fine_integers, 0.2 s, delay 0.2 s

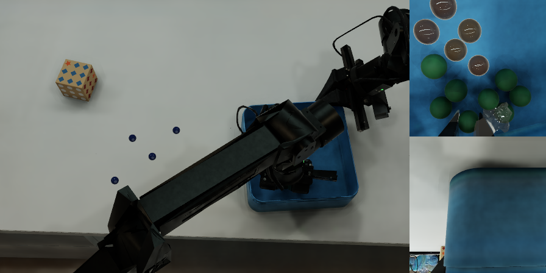R 458 -193 56, -5 66 -75, -100 -7 1, 3. L 304 -125 22, -1 -12 -99, -17 -98 12, 15. Camera 26 0 872, 40 3 -91, 2 -100 -2
45833,-19289,5561,-18715,17499,7171,266,30421,-12487,2236,30129,-2551,46,1501

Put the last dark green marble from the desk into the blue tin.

45850,-19292,5561,-18709,17496,7170,16,30441,-12490,2352,30074,-2552,129,3001
